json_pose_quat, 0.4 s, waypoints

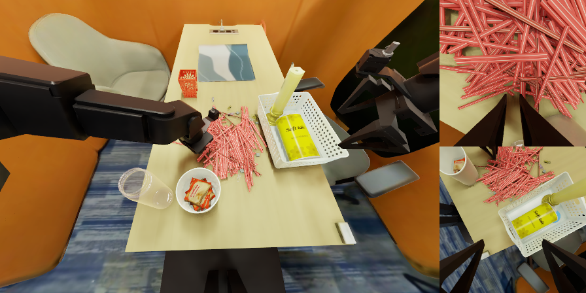R 400 -245 220, 15 34 -93, 91 -42 -1, 99. L 460 82 29, 8 -9 -99, -66 -75 2, 21. Base. Camera 221 24 444, 51 -2 -86, -2 -100 1
{"right": {"position": [0.400, -0.245, 0.220], "rotation": [0.105, -0.826, -0.530, -0.159], "gripper": 0.099}, "left": {"position": [0.460, 0.082, 0.029], "rotation": [0.031, 0.935, -0.351, 0.052], "gripper": 0.021}, "base": [0.000, 0.000, 0.000]}

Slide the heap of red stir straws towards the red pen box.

{"right": {"rotation": [0.106, -0.827, -0.530, -0.158], "gripper": 0.100}, "left": {"position": [0.452, 0.084, 0.029], "rotation": [0.019, 0.942, -0.334, 0.029], "gripper": 0.022}}
